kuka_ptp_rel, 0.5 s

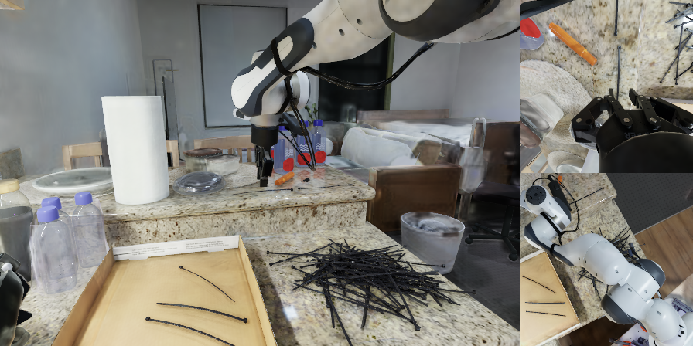R joints 8 33 -6 -83 1 130 -71, 768 32 163, 21 -3 -98, -94 25 -21, 40. Camera 1 412 399, 87 -42 -25, -44 -90 -1

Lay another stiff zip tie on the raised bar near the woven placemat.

PTP_REL {A1 1.87, A2 -10.02, A3 -0.60, A4 -7.06, A5 -1.37, A6 -3.14, A7 1.31}
